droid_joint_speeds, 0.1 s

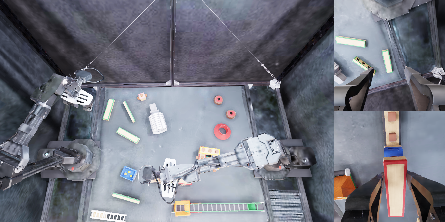R joints 12 31 -17 0 74 18, -103 22 80, 0 2 -100, 100 -9 0, 31. L joints 69 -29 27 0 91 -2, 189 402 236, 0 0 -100, 34 94 0, 56. Camera -188 18 1056, 40 2 -92, 0 -100 -2

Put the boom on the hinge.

[0.00, 0.00, 0.00, 0.00, 0.00, 0.00, 1.00, 0.00, 0.00, 0.00, 0.00, 0.00, 0.00, 0.05]
